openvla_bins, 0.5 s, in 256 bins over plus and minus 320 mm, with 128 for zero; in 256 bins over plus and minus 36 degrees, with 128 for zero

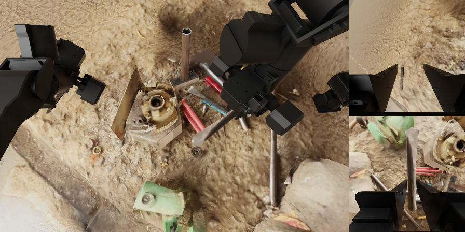R 133 -9 429, -21 58 79, -59 -72 36, 16. L -280 -115 547, -18 -29 94, 84 44 30, 56. Camera 592, -1 -41 -91

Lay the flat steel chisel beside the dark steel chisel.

128 128 128 128 128 128 0 178 126 76 154 188 145 167
